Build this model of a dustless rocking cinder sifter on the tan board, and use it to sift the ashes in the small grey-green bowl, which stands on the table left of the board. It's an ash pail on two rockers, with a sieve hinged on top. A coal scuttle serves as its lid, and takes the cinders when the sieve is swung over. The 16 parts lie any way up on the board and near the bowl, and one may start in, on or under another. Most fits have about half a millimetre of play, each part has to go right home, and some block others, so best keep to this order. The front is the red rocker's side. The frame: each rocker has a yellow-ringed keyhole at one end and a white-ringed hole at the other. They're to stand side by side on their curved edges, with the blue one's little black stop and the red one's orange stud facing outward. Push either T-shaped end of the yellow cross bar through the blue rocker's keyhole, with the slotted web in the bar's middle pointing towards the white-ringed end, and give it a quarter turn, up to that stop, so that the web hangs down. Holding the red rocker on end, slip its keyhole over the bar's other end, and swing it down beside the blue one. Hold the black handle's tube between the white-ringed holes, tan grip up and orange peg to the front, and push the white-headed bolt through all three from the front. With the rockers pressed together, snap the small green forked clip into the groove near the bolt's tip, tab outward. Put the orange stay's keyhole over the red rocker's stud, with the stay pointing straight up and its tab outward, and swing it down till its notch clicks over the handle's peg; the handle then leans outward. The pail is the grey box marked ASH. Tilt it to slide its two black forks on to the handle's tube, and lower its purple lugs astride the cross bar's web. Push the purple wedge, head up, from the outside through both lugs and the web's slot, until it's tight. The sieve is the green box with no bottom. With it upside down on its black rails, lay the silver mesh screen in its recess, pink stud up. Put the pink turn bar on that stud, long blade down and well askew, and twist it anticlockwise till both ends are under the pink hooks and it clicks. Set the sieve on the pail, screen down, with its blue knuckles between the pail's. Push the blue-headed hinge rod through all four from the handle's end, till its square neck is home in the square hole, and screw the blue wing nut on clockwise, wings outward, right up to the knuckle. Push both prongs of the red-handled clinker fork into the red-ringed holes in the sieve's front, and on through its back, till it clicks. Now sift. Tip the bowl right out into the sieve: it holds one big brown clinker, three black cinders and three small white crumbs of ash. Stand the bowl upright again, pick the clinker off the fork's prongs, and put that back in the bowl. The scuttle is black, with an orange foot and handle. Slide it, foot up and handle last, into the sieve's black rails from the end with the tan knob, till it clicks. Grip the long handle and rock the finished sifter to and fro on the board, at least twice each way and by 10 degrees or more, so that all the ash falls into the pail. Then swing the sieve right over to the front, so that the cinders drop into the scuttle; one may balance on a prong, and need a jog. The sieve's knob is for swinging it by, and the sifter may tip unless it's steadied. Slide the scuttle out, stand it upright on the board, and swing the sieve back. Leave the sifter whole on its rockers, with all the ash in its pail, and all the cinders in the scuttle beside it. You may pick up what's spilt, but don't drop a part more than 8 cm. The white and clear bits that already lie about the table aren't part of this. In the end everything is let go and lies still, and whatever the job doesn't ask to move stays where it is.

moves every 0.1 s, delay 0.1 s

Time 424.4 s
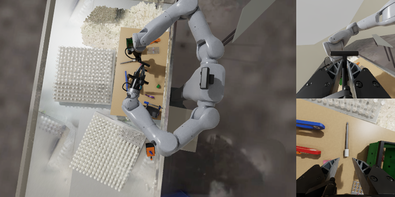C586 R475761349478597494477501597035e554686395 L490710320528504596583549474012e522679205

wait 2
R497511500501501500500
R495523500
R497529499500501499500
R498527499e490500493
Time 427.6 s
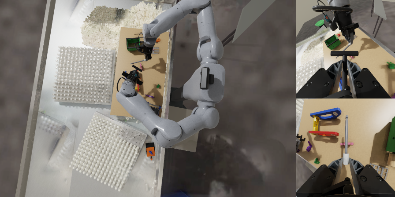C586 R498757344487591461482537591015e575686403 L476737316513574565585525454012e522664225

R543512462470510500490e559562512 L476539496462495505490
R528520448475508500490e527535505 L478535498466495505490
R513523451483506500490 L482533499470496504490
R505517463491502501490 L486524499478497503490
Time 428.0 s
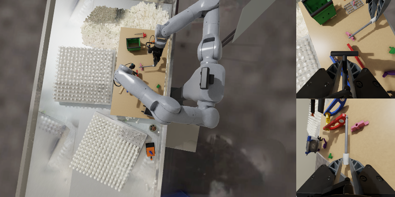C586 R511763331480572434492566574015e592698407 L467751313504598521588506453012e521665251

R507516474496500499490 L490518500485498503490
R506511488 L494509499493499502490
R506504495 L498504501
R502500498 L499500499
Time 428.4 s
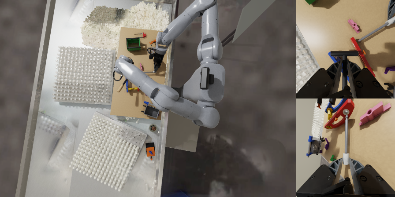C586 R512768323479568430493571571015e586692407 L464757313501600503589501454012e521673264

R501499498e498496499
hold
hold
hold
